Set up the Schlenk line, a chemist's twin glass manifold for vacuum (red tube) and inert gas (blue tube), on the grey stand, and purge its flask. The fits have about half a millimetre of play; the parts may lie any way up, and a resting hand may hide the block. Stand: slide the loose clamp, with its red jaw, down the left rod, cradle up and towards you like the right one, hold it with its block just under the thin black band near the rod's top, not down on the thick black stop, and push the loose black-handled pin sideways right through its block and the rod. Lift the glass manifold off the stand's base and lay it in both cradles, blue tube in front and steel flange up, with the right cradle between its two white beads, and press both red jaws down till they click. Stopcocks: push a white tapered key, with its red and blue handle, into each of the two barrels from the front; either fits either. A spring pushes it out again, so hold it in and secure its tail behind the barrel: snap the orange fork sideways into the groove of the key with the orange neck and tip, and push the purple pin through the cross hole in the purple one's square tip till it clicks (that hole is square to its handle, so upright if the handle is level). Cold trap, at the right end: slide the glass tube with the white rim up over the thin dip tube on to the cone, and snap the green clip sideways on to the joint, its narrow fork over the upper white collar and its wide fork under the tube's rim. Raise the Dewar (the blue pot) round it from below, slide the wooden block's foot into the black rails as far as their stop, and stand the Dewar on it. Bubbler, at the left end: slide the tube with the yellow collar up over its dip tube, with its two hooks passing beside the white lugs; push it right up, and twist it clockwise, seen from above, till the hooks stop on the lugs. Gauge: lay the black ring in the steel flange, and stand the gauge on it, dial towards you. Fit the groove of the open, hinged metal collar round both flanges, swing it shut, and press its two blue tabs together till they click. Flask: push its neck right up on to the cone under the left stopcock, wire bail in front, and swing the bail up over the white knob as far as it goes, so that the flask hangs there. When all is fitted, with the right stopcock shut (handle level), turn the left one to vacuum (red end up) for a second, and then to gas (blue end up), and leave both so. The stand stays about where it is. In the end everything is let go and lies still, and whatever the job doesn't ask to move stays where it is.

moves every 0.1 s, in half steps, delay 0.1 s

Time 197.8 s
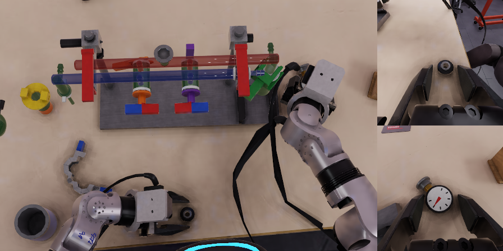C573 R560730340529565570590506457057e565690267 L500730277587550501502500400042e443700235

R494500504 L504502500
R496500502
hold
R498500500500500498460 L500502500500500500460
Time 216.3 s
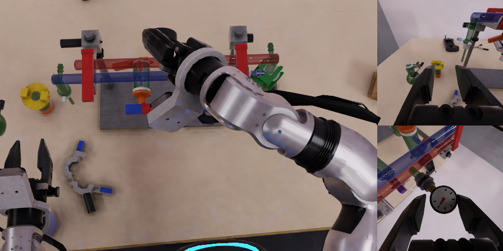C573 R491659329447549570431428498052e553655280 L439692301493514599600499507035e454708224

hold
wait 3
R511490487 L516512505495498508495
R520482474 L531522511491496513495
R536476457498500504500 L549552494487492513500
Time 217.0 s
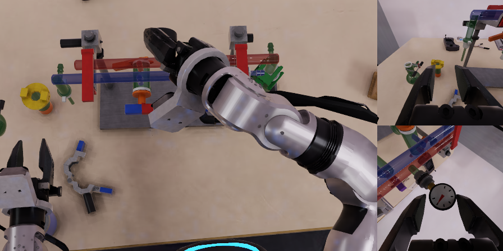C573 R493656327448548571431428498052e556655279 L441694302491516598600503509031e456709221

R542476447496500506500 L556576476487490511500
R569494461490512527500 L559576461490490503500
R590514475482520547500 L559558459496492498500
R601524486481526561500 L562558455491490487500
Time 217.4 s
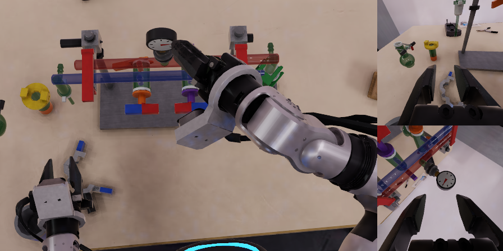C573 R506656322448545573441419507052e566657274 L450709295483527595599505516031e464708212

R596516484485526565500 L564564451485488481500
R555502486493516544500e543538459 L544538471491492487500e527484464
R553500486493516544500 L533532463489490489500
R531500492496510530500e520524474 L520518474493494493500e504484474
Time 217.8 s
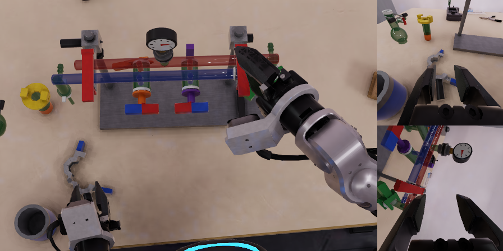C573 R519658320446533577470406519052e578666264 L457718287478536591597501523031e473705202

R557516492489518539500 L524532454485488487500
R565516491488522551500 L514520447487488493500
R587530491483528561500 L509520433482486495500
R577514488489528561500 L504502456490492501500
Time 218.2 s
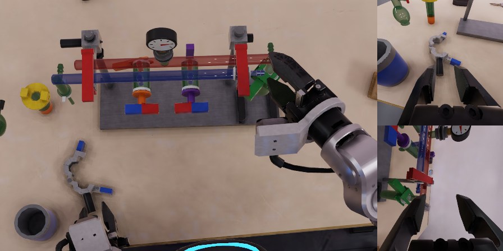C573 R532664319449527582501405532052e583674255 L459724276473548584595499531031e475701196

R571512490489528559500 L502496478496494502500
R569520489489528559500 L502494494
R571532490485530559500 L502498496
R567538487483530559500 L502498498
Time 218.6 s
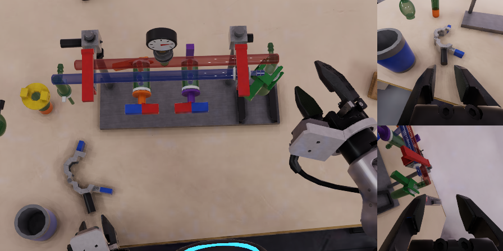C573 R545668318458515589543416534052e582687246 L459724274471549582594501533031e476698193

R563542487483530561500 L502498498
R555550486481530561500 L502498498e490496495
R551554486481528561500 L502498498e488496495
R541556485481526557500 L504498498
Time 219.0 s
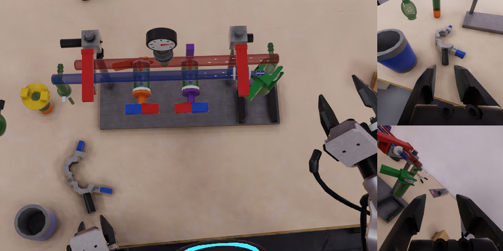C573 R555674316470509595574439529052e577697240 L458724274470549582594502534031e476698193

R533556485482524555500 L504500498
R527558484480524555500
R524564482479524559500
R515558483482520549500
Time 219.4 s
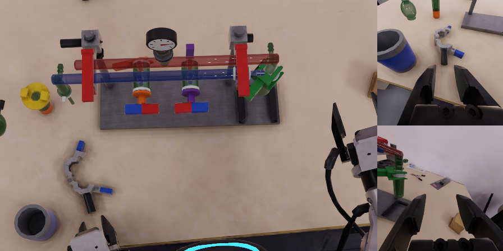C573 R564684314486511598596479516052e567706237 L459723274470548582594501534031e475697192

R505546486487514537500
R497530490490508523500
R493524491493504517500
R488514495495498510500e499502490
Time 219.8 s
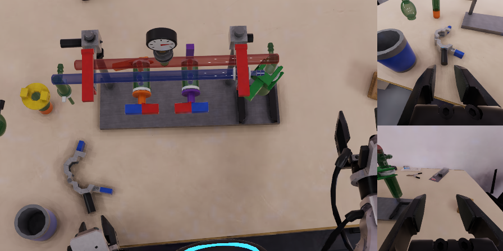C573 R567690312495514599600498506052e561709236 L459723274470548582594501534031e475697192

R484510497496496504500e505498488 Le490500499
R482508497496492500500 Le490500499
R482508497496492500500
R482510497496492500500
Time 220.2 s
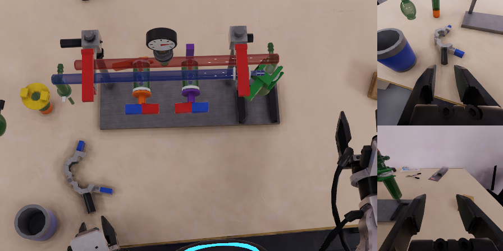C573 R567690312495515599600500505052e561709236 L459724273470549582594501534031e474697192

R484510497496494500500
R484508497
R488502497
R494500500
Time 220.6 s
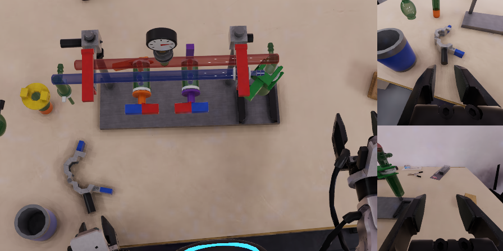C573 R565691312493516598600500507052e561709235 L459724273470549582594501534031e474697192

hold
hold
hold
L495508516
L490516527
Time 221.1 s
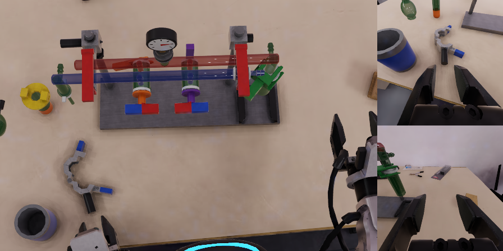C573 R565691312492516598600500508052e561709235 L459724274470548582594501534031e474698193

L488522527
L491520511
L493516509
L493512511
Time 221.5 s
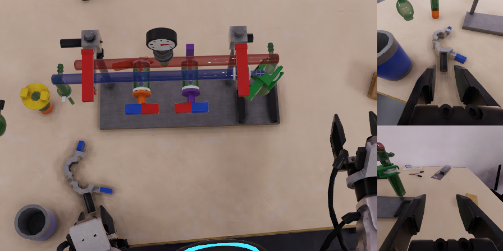C573 R565691312492516598600500508052e561709235 L457726278470548582594501534031e473702197

L493512513
L493512511
L493510507e487506509
L495510508e487506509
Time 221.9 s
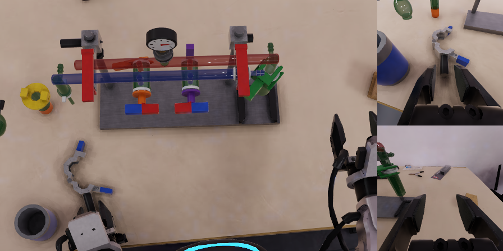C573 R565691312492516598600500508052e561709235 L456728281470548582594501533031e472704200

L493508509
L495506510
L494504506
L496502502
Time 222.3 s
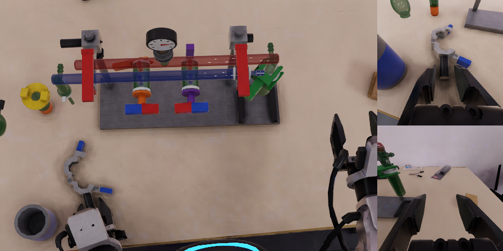C573 R565691312492516598600500508052e561709235 L456729282471549582594501533031e470704201

hold
hold
L498500500500500502470
L498500500500500502470
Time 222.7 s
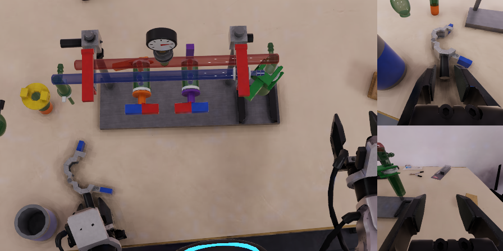C573 R565691312492516598600500508052e561709235 L456729282471549582594501533016e470705201

L498500500500500502485
L500500500500500500486
L500500500500500500486
L500500500500500500486
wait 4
L500484500
L500468500
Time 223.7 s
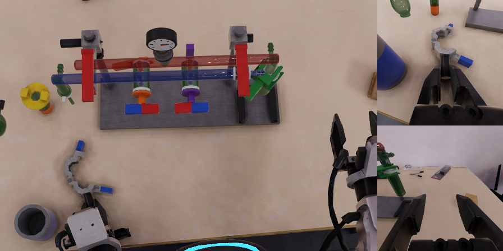C573 R565691312492516598600500508052e561709235 L456729282470549582594501533015e469705202

L498446500
L500434500
L500454500
L508480499500502494490
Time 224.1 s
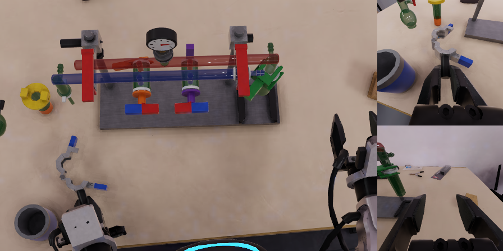C573 R565691312492516598600500508052e561709235 L454721282469549582594505533015e465705203

L508490499505496490490
L502486502
L502486502
L502488502
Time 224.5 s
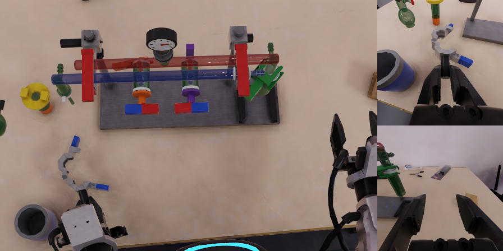C573 R565691312492516598600500508052e561709235 L455721282470550581594502533015e460704204

L500488502
L502486504
L502488502
L504490502
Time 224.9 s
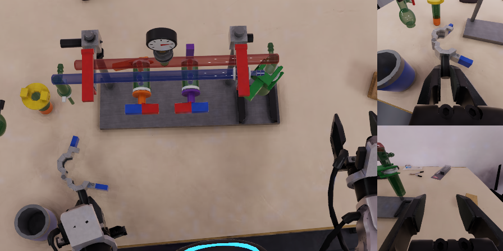C573 R565691312492516598600500508052e561709235 L455721282470550581594502534015e460704204

L504490502
L504488502
L504490502
R481482511500488504460 L490486527506506506490
R460466521499478508460 L474482552509512513490
R439452529497464512462 L451468562507520517490
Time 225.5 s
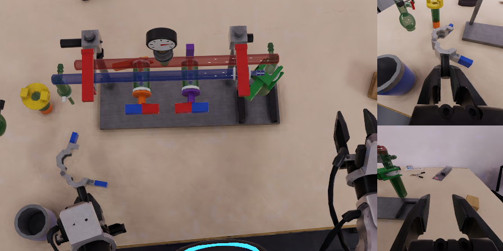C573 R563689313488515598599501512028e562708239 L455718285471546584595502531015e458704206

R429454532493458513481 L429476557497518518490
R417452539489452511500 L414464543489518513490
R408454545487448507500 L409446535487518507490e410440545
R404464546486448501500e518432574 L415424529488520501490e410420543
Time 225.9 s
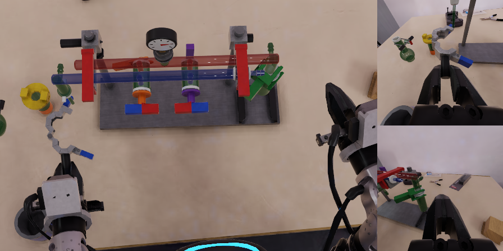C573 R548675321459514590591507540000e565700256 L447703296486537592599514510015e444699217

R408474545484452495500e515430559 L423412530486520495490
R400478548485454491500 L435400539491524487490
R395478554487458485500 L442386548497526482490
R397490556487464481500 L451384564502530476490
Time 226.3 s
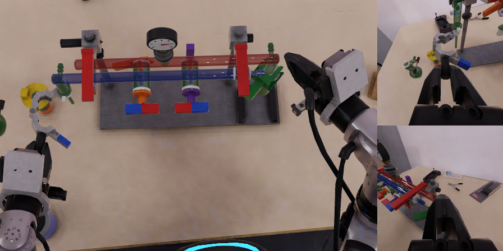C573 R530668329435522573576506565000e565686269 L442687302507544589597517484014e431682226

R407502557488474477500 L456390573504534474490
R426510548490484479500 L487398583510544475490
R441510541493490481500 L500426580504546480490
R457510531495494486500 L527458558493542485490
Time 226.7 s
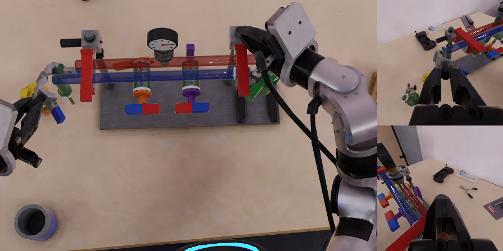C573 R515669337429535562566502575000e560675277 L448668315544538581586510450014e429666237

R468502524499498490500 L546502532474536494490
R483498513 L555514514472520498490
R491492507 L556514506472504496490
R498488504 L567518509477500488490
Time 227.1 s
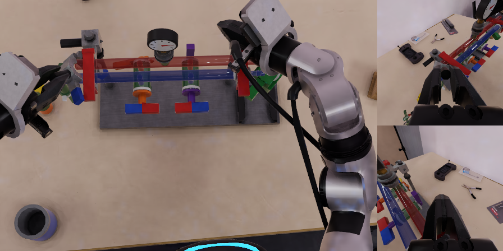C573 R511671340431540560566501576000e556672279 L458665320551547572577512437014e432661249

R498486502 L587520513481504482490
R496484502 L590526509480508478490
R496484502 L574532504476508478485
R498486502 L558534497474512478484
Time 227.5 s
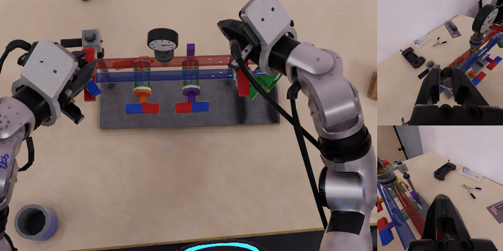C573 R511671340431540560566500575000e556672279 L466663324547545576579516441018e435662255

R500490502 L559536495474516478484
R500494500 L553536490474516478484
L545536488472516478490
L537536485472516478490
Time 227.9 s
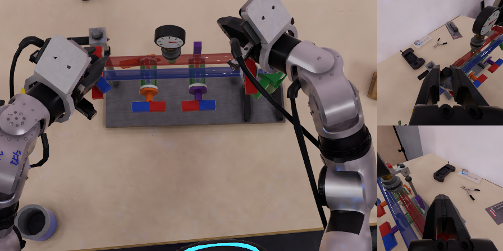C573 R511669340431538561566500575000e556672279 L470663325546544577580516443017e437663258

L537536485472518478490
L537534487474518478490
L537534485474518478490
L535536485472518478490
L535536485472518478490
L535536485472516478490
L535536485472516478490
L535536485472518478490
L537534485472518478490
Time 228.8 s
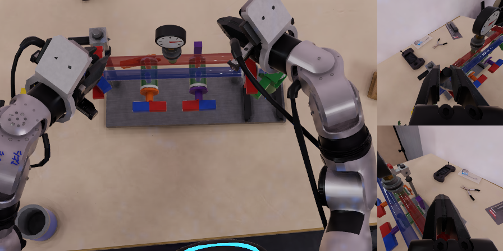C573 R511669340430538561566500575000e556672279 L470663325546544577580516443017e437663258

L537536485472518478490
L535536485472518480490
L537534485472518478490
L500500500500500500490
hold
L502504500496500496490
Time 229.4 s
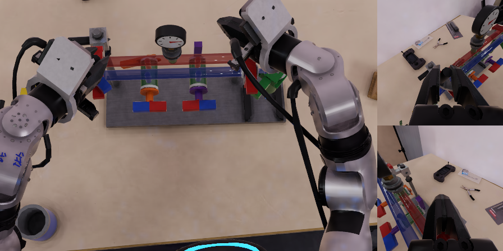C573 R511669340430538561566500575000e556672279 L470663324543544578579524443017e437663258

L498506502489500487490
L498506502487500485490
L498506502487502483490
L498506504487500483490
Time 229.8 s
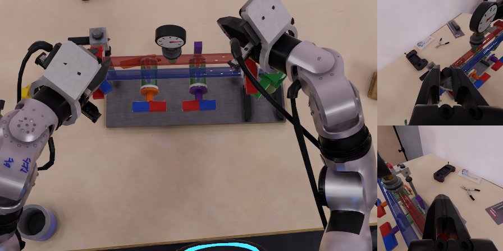C573 R511669340430538561566500575000e556672279 L471663324543544579579525444017e436663258

L495502508487500483490
L493498511485500485490
L491498517487500483490
L488496521489500483490
L488494525491498483490
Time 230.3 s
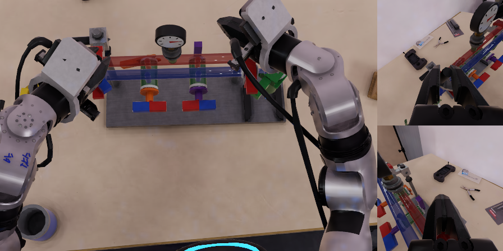C573 R511669340430538561566500575000e556672279 L470663325544546577578523442017e437661258

L486492527491496485490
L486492523493496485490
L482490521493494485490
L480486520495494486490
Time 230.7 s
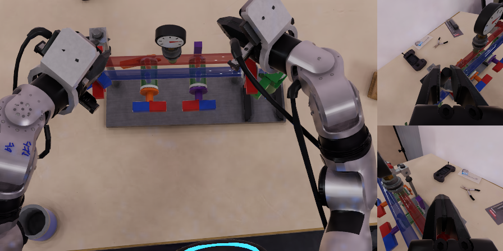C573 R511669340430538561566500575000e556672279 L470663327545547576577522440017e438660260

L478482522495494486490
L476480524495492486490
L476480520497492486490
L476482518499492486490
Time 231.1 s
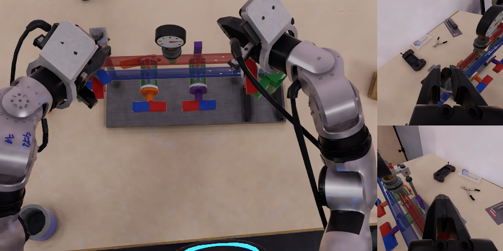C573 R511669340430538561566500575000e556672279 L470662329546549574576521439016e439659261

L481484515499492486490
L481484513499492486490
L481486513497490486490
L481486513497490486490
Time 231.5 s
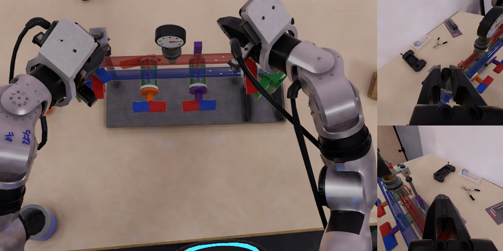C573 R511669340430538561566500575000e556672279 L470662329547548574577520439015e439659261

L481486511499492486490
L483490507499494490490
L486492505500494494490
L488496505
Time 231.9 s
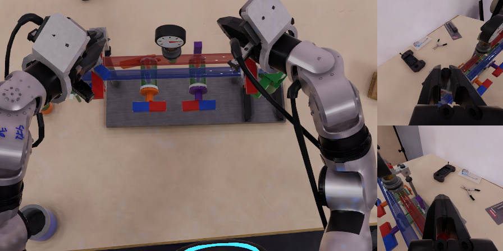C573 R511669340430538561566500575000e556672279 L469661330548546574578515440014e440659261

L490498503
L492500503
L494502502
L496502500
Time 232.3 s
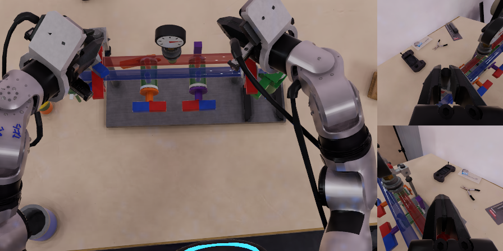C573 R511669340430538561566500575000e556672279 L469660330548546575579515441014e440659261

hold
hold
hold
hold
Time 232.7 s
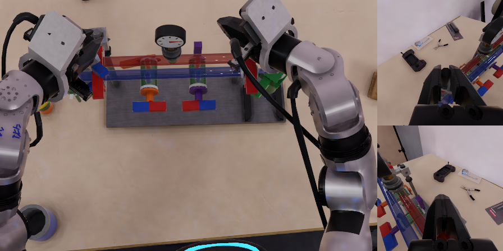C573 R511669340430538561566500575000e556672279 L468660330547546575580515441014e439659261

L494502500512498497490
L490506497527496494490
L490500495539496491490
L490492495541496491490
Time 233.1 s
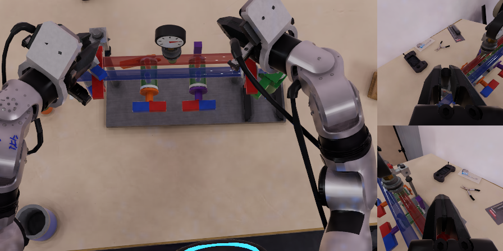C573 R511669340430538561566500575000e556672279 L467662330547535581581519445014e437664258

L494488502526498498490
L495482508514500505490
L495478514507500509490
L495478514505500510490
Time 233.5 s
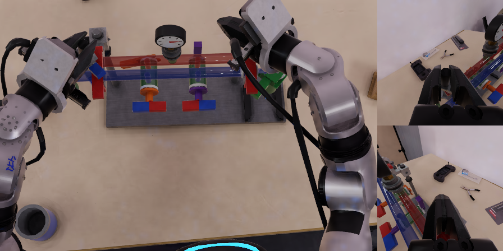C573 R511669340430538561566500575000e556672279 L466660331547525585581525447014e435668256

L493482515501500510490
L493480515501500508490
L491476517
L493476515
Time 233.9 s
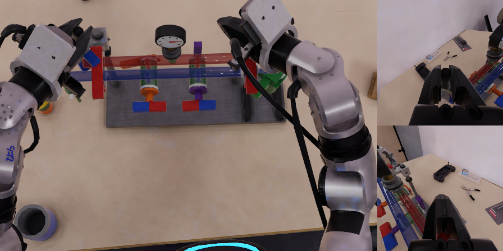C573 R511669340430538561566500575000e556672279 L465655333546526585579531448014e437664258

L491474517
L491476517
L489468511
L492458503
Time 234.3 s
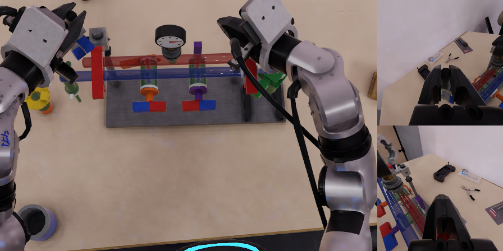C573 R511669340430538561566500575000e556672279 L464649335546525585579531448014e439660260

L492452497
L493454493
L494476496494498502490
L496500502494498502490
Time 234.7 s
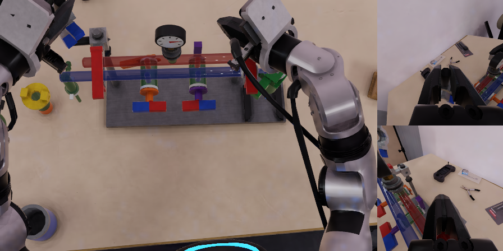C573 R511669340430538561566500575000e556672279 L463639335546524585580531448014e441654262

L500512504
L502506502
L504504502
L502506502
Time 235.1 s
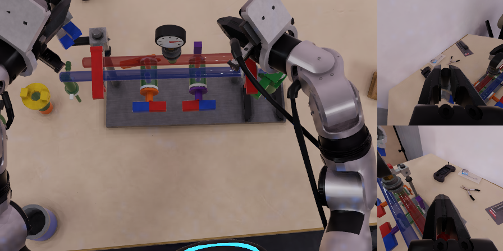C573 R511669340430538561566500575000e556672279 L462639335545526585580531448014e441652262

hold
hold
hold
R513494489500500500536 L512490475498502494490
R528486476500500500536 L524480450495506488490
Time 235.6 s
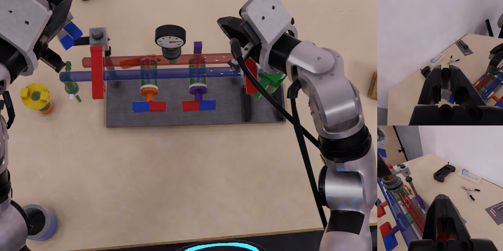C573 R511669340431538561566499575010e558672279 L462639334545526585580531449014e441653261

R551482462504504498525 L546486421490512473490
R564482455506506496506 L561500409489516463490
R585486447517512491500 L576528406485518457490
R601492444525516486500 L582542408488520453490
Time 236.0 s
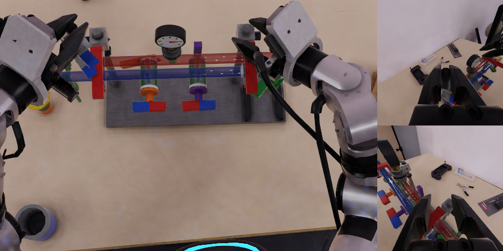C573 R523666333435538566569494572035e566675273 L471641321554524581581511443014e440660260

R602502432535516483500 L577552416490520453490
R596502423542514481500 L562554425491518457490e509606491
R569512415547508486500 L562562427491518457490e479598442
R549516412553502488500 L576566430490518453490
